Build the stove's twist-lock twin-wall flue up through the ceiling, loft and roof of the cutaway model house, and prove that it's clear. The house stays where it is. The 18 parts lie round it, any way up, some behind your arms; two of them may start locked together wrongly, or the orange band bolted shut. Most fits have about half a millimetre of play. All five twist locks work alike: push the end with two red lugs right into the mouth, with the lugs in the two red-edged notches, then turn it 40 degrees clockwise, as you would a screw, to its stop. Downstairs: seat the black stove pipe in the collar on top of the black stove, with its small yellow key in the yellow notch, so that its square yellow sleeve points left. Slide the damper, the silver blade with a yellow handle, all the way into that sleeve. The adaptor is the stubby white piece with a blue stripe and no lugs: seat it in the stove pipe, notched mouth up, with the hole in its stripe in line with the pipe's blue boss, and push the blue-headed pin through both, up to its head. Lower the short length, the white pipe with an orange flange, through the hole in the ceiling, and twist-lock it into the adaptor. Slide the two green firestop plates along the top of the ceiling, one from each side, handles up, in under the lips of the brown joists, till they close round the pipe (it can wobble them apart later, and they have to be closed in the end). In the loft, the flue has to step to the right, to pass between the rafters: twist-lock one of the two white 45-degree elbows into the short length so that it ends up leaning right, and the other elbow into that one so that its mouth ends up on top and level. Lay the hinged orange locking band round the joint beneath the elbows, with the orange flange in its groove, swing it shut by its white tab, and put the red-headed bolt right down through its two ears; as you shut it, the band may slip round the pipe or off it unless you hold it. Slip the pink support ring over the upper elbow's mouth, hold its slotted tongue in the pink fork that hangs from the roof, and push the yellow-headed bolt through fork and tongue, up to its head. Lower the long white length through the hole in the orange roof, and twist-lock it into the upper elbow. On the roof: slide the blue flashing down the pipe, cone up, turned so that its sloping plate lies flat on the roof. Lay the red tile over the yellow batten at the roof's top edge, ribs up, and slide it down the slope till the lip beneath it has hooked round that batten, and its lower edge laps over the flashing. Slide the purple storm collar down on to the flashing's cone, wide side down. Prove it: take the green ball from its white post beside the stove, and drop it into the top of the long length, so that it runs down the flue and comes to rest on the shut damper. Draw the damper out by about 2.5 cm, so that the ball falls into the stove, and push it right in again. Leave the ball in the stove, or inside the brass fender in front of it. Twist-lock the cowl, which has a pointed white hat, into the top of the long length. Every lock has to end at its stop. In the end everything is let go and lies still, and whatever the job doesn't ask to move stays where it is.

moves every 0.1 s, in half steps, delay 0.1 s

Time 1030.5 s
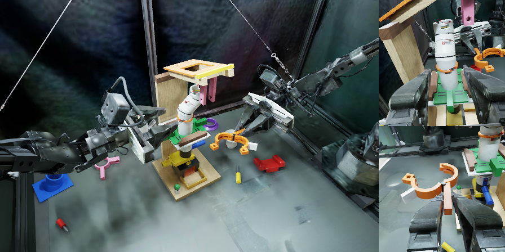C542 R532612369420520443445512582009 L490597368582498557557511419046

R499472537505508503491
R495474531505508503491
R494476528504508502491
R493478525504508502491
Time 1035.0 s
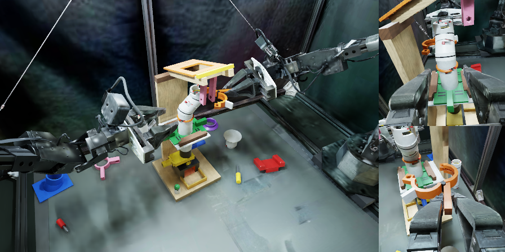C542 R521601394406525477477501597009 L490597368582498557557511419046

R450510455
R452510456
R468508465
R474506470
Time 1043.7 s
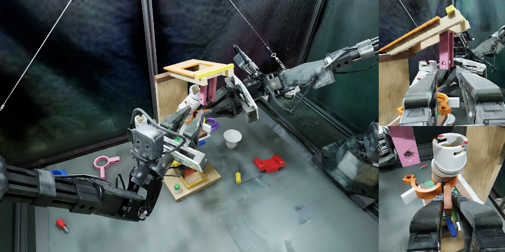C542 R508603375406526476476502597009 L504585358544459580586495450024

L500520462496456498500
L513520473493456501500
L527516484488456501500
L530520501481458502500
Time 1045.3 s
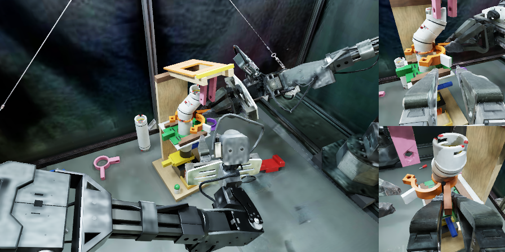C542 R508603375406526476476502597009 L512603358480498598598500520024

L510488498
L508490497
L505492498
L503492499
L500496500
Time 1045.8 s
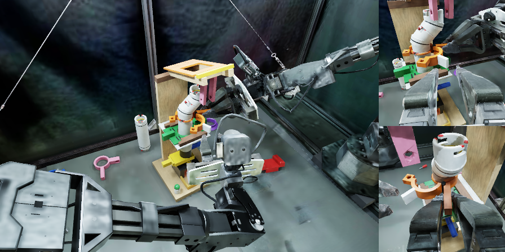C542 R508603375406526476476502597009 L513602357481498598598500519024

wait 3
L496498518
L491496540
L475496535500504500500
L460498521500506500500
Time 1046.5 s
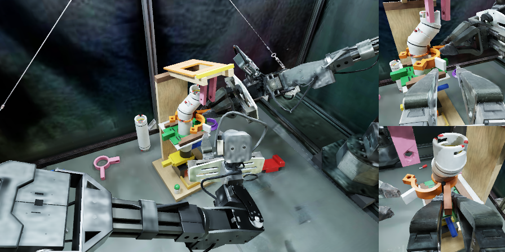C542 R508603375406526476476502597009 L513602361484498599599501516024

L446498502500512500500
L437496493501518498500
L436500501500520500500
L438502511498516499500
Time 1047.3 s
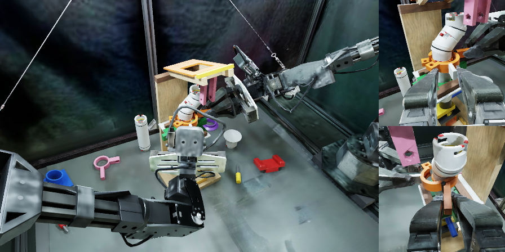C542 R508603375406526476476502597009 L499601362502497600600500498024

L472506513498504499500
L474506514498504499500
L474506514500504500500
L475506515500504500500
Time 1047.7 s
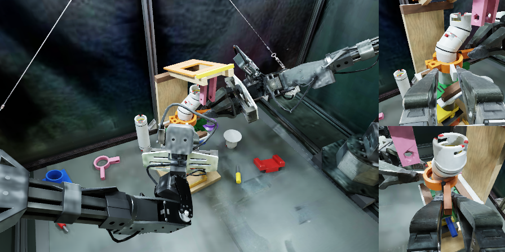C542 R508603375406526476476502597009 L497601363506497600600500494024

L475506517498504499500
L479508512
L484506506
L488508503
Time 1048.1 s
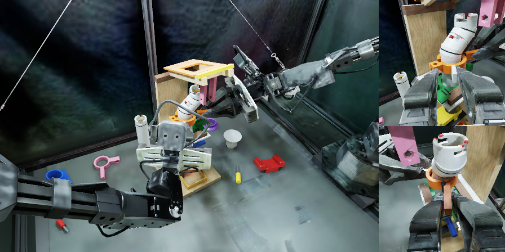C542 R508603375406526476476502597009 L495600365509497600600500491024

L488508503
L489508504
L489508504
L489506504
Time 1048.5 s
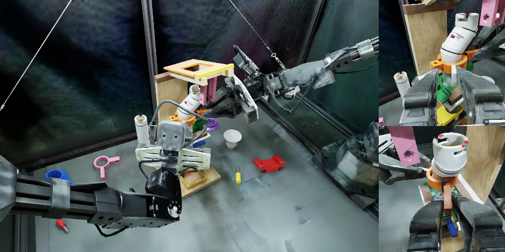C542 R508603375406526476476502597009 L494601365509497600600500491024

L493506501
L496504500
hold
hold
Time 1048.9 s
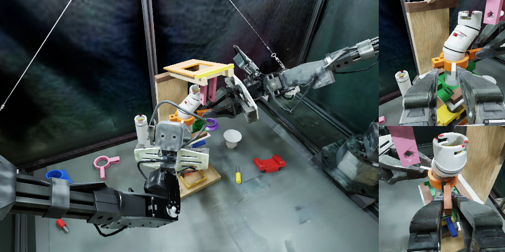C542 R508603375406526476476502597009 L494601365508498600600500492024

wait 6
L498502504499504502500
L496500505500510500500
L495498506500508500500
L496496505
hold
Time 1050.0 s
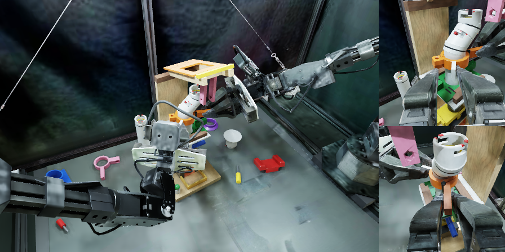C542 R508603375406526476476502597009 L493602366512498599599500488024

hold
hold
L499496502
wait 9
R500500500500500500514
R502498501500500500512
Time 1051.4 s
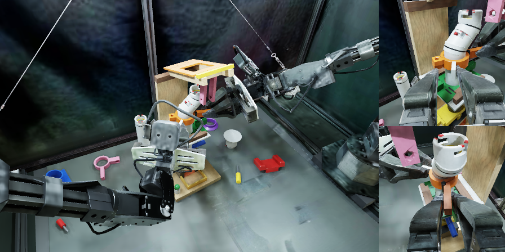C542 R508603375406526476476502597010 L493602366512498599599500488024

R500500500500500500509
L506502496
L507502494
L507502494
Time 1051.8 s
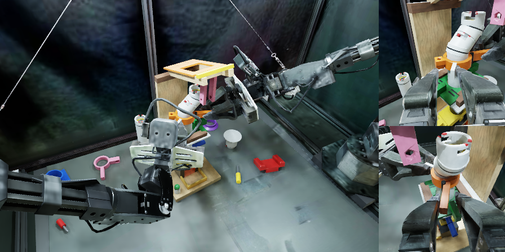C542 R508603375407526476476502597019 L492601366512498599599500488024

L509502495
L506502496
L503504497
L503502499
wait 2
R507498499 L503504495500494500500
R512496499 L505504489500486500500
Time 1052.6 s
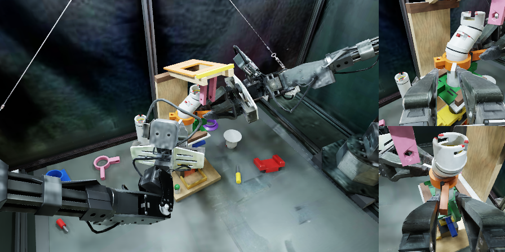C542 R508603375407526476476502597019 L492601366511498599599499489024

R518494499 L506504477501488503500
R519492498 L504504467501494503500
R521492503 L499506464
R519492507 L497508463
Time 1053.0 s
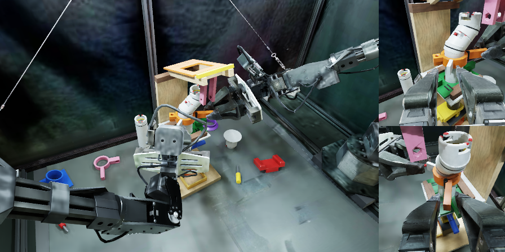C542 R511603374407526476475501597019 L494601361506497600600499494024

R520492509 L481498480495502496500
R519492507 L467484496490508489500
R519492507 L455478508486510483500
R519494507 L448480512486512483500
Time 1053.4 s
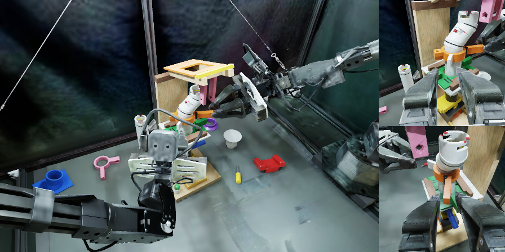C542 R514601375407526476475501597019 L490600358511501599599493489024

R520492509 L448486507486512483500
R519492507 L451492506484514482500
R519492507 L457500507481518480500
R519492507 L460510506476520480500
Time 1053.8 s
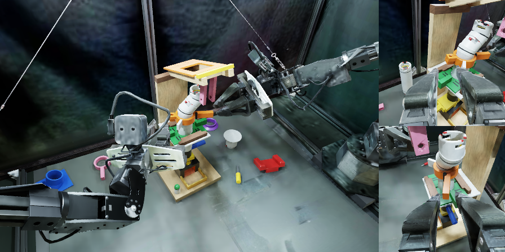C542 R517600376407526476475501597019 L483597359521508598596479482024

R515498507 L464528506469522477500
R509498504 L469542505463524476500
R503500503 L465562504455522479500
L461576500448518483500
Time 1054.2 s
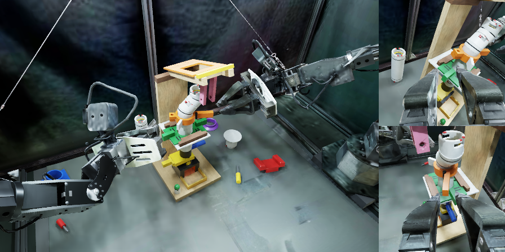C542 R519600376407526476475501597019 L478602361537523590587458475024

L451588491441512488500
L444592483439508494500
L433596478437500498500
L425596472437494502500
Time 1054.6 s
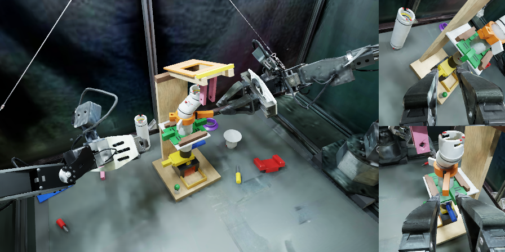C542 R519600376407526476475501597019 L469616359544549575582444489024

L416590468438486505500
L412586462438482507500
L404580456441480513500
L400574454441476513500
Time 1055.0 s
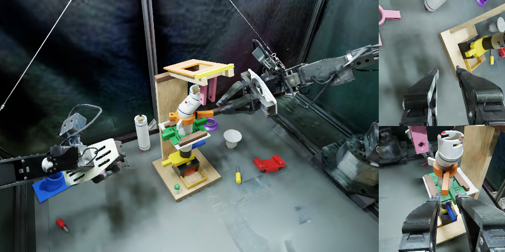C542 R519600376407526476475501597019 L455630353536575556583447517024

L398564449444470512500
L398558444445468514500
L398550440447466515500
L399542438448464518500
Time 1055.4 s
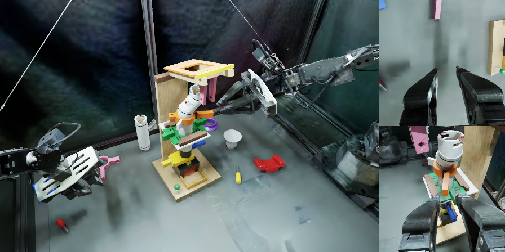C542 R519600376407526476475501597019 L438640343521592534580463547024

L405532439453464516500
L415524441458468516500
L429518450465472515500
L443514456470476513500
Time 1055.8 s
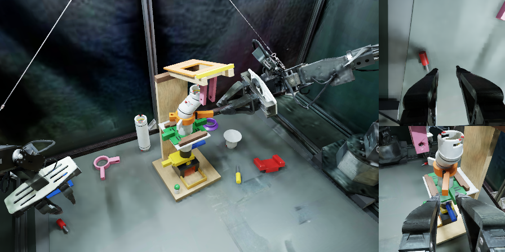C542 R519600376407526476475501597019 L423644333507599513571485569024

L466508473481484507500
L483504488490492502500
L494504495496496500500
L496504498
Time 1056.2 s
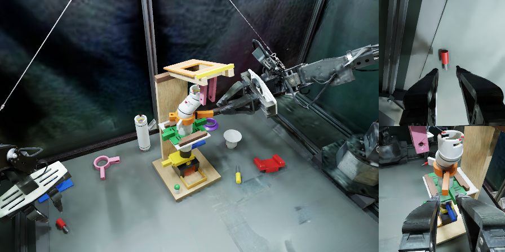C542 R519600376407526476475501597019 L419645330504600507567492573024

L496504498
L498504499
hold
hold
hold
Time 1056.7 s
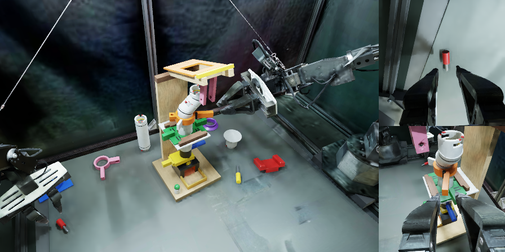C542 R519600376407526476475501597019 L419645330504600506567493574024

hold
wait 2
L501518503497500501500
L503534503
L502536505
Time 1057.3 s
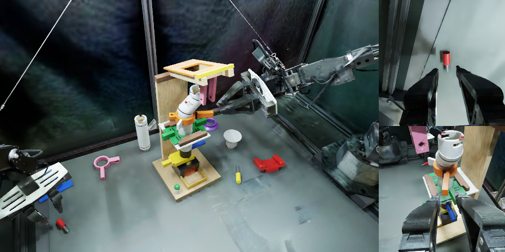C542 R519600376407526476475501597019 L419648331504600505566494575024

L502534501
L503530497
L503528493497500501500
L503524493
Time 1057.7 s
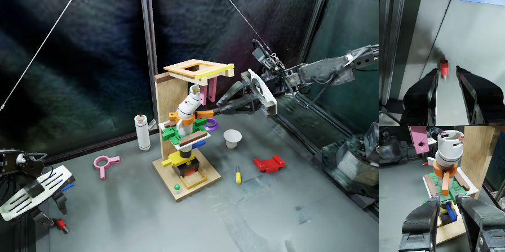C542 R519600376407526476475501597019 L419652332504600506565493576024

L503522493
L502522490
L502522490
L503518493
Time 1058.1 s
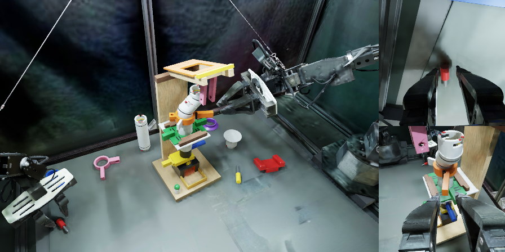C542 R519600376407526476475501597019 L419655332503600505565494576024

L504512491
L502508490
L503506488
L502504490
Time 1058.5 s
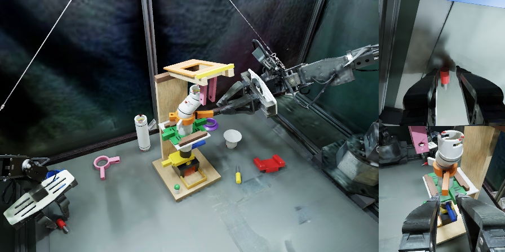C542 R519600376407526476475501597019 L419656333503600505565494576024

L503506488
L503506488
L502504492
L502500496
L502502496
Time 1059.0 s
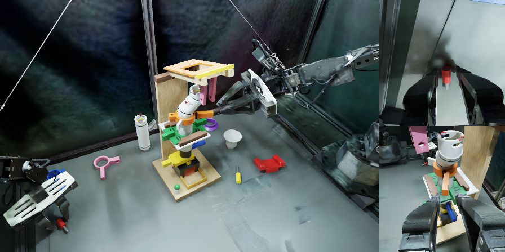C542 R519600376407526476475501597019 L419657332503600505565494575024

L502502496
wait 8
L502500496498502499476
L502500496498502499476
L501500498500500500488
L501500498500500500490
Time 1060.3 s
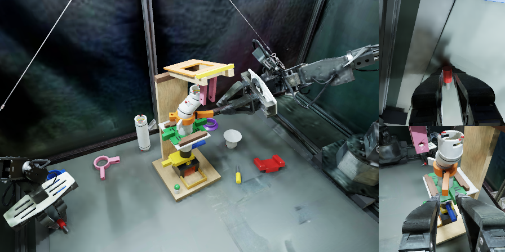C542 R519600376407526476475501597019 L419657331503600504565495575011

L502500501500500500490
L502500501500502500490
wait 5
L499482506502502501490
L496462514506502501490
L490454555527512508490
L485454599547520513490
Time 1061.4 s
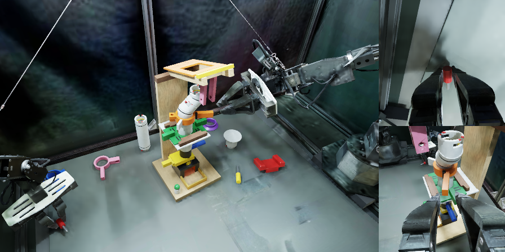C542 R519600376407526476475501597019 L419653333502600508568493573011

L491452621557528515490
L497444626560530514490
L508432622560532512490
L517422622561532511490
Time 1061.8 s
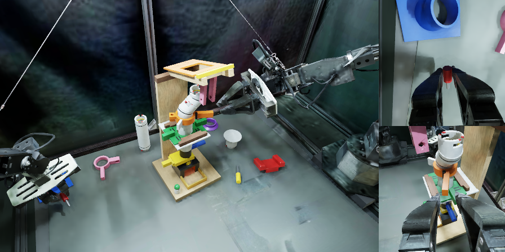C542 R519600376407526476475501597019 L419647351498592539580478556011

L527414614561536511490
L536406609560538508490
L547398599558538507490
L553392590559538505490
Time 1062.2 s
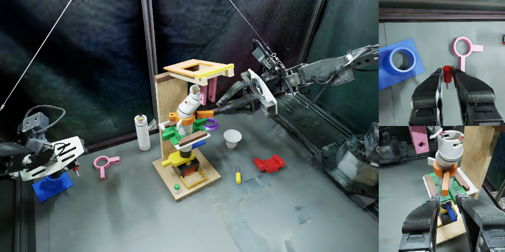C542 R519600376407526476475501597019 L425634367505575566591469528011

L563388578559542505490
L571382570558542503490
L579380558556544502490
L585380546555546501490
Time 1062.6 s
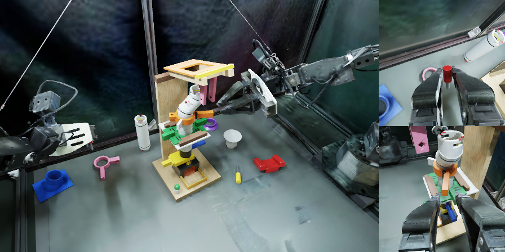C542 R519600376407526476475501597019 L437619378523552582594467494011

L591382531553548500490
L596382522553548500490
L600386508549550498490
L602392498547552499490
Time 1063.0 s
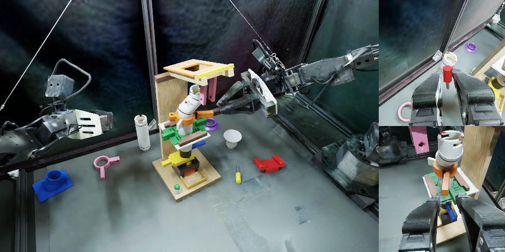C542 R519600376407526476475501597019 L453603380548529583587474459011

L603402488545554499490
L603410481543554498490
L592428481535548496490
L581440482529544498490
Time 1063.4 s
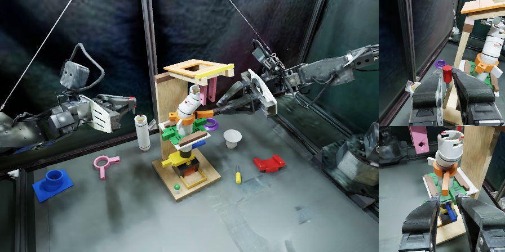C542 R519600376407526476475501597019 L471590376572511568569486429011

L560456490522532499490
L545464494518524499490
L530470501512516497490
L523474506511514496490
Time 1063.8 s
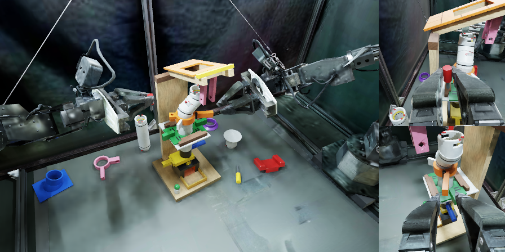C542 R519600376407526476475501597019 L480587373583506555556493417011

L522478506510512498490
L519478507510510498490
L519480507508510497490
L521478507508510497490
